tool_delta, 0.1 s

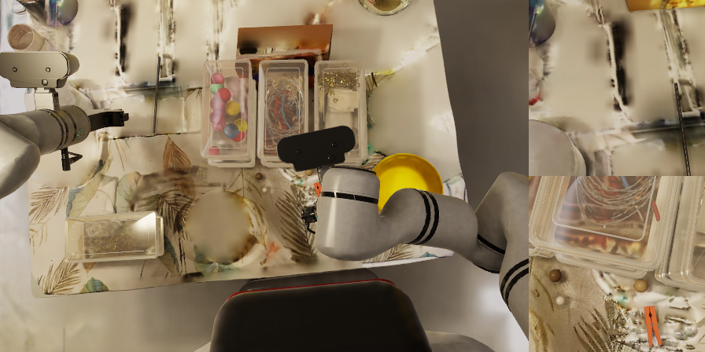R 33 799 70, -2 100 7, 98 0 20, 34. L -337 768 237, 2 92 38, 100 0 -5, 19. Camera 866, -9 98 16, 100 9 0

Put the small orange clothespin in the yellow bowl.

R499496502500500500499 L503499497500499500501
